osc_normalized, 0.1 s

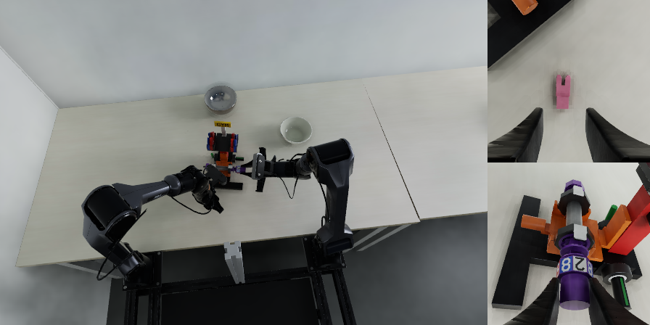R 316 -65 58, 30 82 -49, 94 -18 29, 22. L 204 74 60, 6 -7 -100, -75 -66 0, 34. Camera -156 -33 998, 47 -3 -88, -9 -100 -1

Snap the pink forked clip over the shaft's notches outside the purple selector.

[0.000, 0.000, 0.000, 0.000, 0.000, 0.000, 1.00, 0.008, 0.003, -0.034, -0.001, -0.002, -0.011, 0.32]
